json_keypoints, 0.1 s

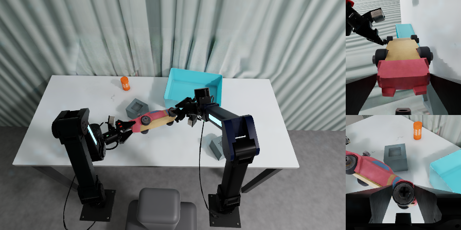R 419 -38 196, 38 70 -60, 84 -54 -10, 36. L 332 161 143, 59 -79 -15, 4 21 -98, 91. Camera -142 -32 1003, 54 0 -84, 4 -100 2
{"right": {"points": [373.6, -122.7, 268.2, 395.7, -23.0, 199.1, 442.6, -53.3, 193.3]}, "left": {"points": [261.2, 256.1, 160.9, 334.2, 172.8, 88.9, 329.9, 149.2, 197.0]}}

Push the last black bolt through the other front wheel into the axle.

{"right": {"points": [373.7, -122.8, 268.4, 394.4, -22.3, 199.5, 443.9, -54.2, 193.3]}, "left": {"points": [261.2, 256.1, 160.9, 333.5, 168.7, 107.5, 330.6, 153.2, 178.4]}}
